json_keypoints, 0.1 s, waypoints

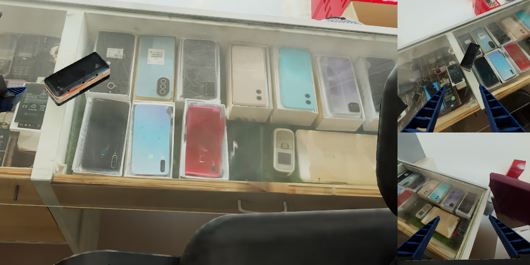R 338 -421 183, 75 29 -59, 37 -93 1, 101. L 379 389 151, 60 -29 -75, -48 -88 -4, 63. Camera -14 188 690, 49 -14 -86, -7 -99 12
{"right": {"points": [247.7, -456.1, 253.9, 315.5, -364.7, 182.3, 360.1, -477.2, 183.2]}, "left": {"points": [306.9, 423.5, 241.3, 358.5, 352.3, 149.6, 398.6, 425.4, 153.3]}}

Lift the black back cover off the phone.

{"left": {"points": [344.6, 399.7, 236.0, 379.3, 333.8, 133.0, 425.4, 403.1, 138.0]}}
